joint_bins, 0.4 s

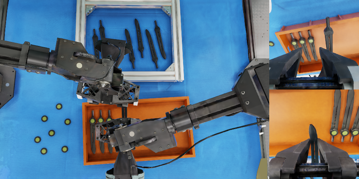R joints 18 35 -19 -6 77 -71, -138 12 77, 12 -1 -99, -3 100 -2, 12. L joints -6 14 5 -7 71 -87, -63 56 125, -11 0 -99, -11 -99 1, 31. Camera -162 16 787, 19 -4 -98, 1 -100 4

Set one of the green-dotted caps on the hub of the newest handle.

137 151 99 130 135 135 0 113 108 155 145 119 164 122
